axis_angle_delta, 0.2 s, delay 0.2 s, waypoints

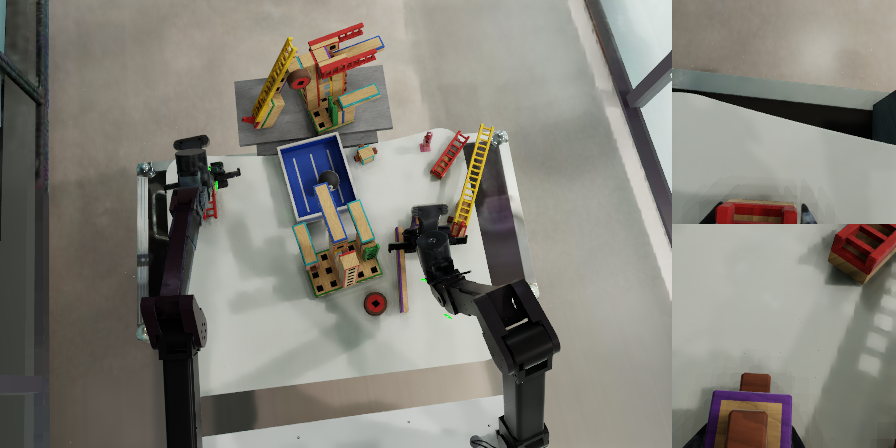R 476 -217 22, 79 -4 -62, -6 -100 0, 31. L 667 263 19, 60 4 -80, 7 -100 0, 31. Camera 150 25 1200, 29 -4 -96, -13 -99 0

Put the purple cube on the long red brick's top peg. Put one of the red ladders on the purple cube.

right position: 0.3 2.0 8.0; rotation: -0.62 -0.48 0.62 8.3; gripper: 1.6
left position: -1.4 -2.8 6.0; rotation: -0.99 -0.11 -0.09 12.2; gripper: 1.5
